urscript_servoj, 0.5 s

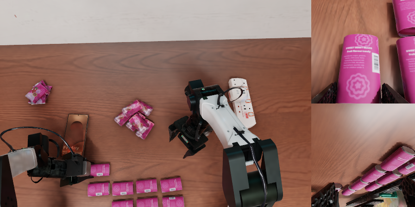R joints 11 109 77 -71 -25 62, 275 -129 98, -29 36 -89, -81 -59 2, 69. L joints 10 104 36 -33 48 105, 223 170 18, 3 -75 -66, -100 -3 -1, 42. Camera 53 -43 920, 42 -2 -91, -3 -100 0
servoj([0.1998, 1.9009, 1.3385, -1.2435, -0.4298, 1.0775]) # right
rq_move(71) # right
servoj([0.1783, 1.8094, 0.6331, -0.5765, 0.8453, 1.8293]) # left
rq_move(143) # left

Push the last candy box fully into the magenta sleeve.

servoj([0.2010, 1.9078, 1.3404, -1.2451, -0.4265, 1.0819]) # right
rq_move(67) # right
servoj([0.1836, 1.8165, 0.6253, -0.5782, 0.8568, 1.8439]) # left
rq_move(158) # left
